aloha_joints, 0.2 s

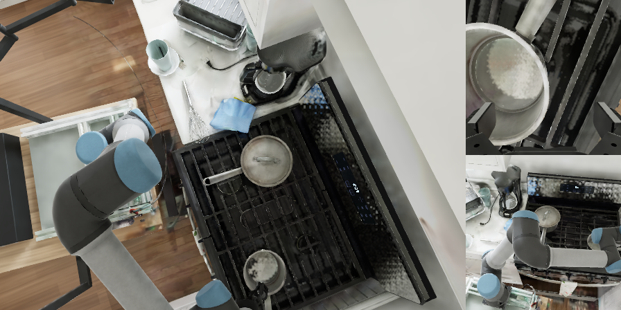R joints -250 -57 75 -106 -81 -6, 396 -599 169, 14 8 -99, -89 -43 -16, 85. Camera 427 -270 1092, 4 15 -99, 97 -25 0
[-4.370, -0.997, 1.301, -1.842, -1.414, -0.112, 1.00]

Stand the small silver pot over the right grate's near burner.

[-4.372, -1.004, 1.294, -1.838, -1.415, -0.114, 1.00]
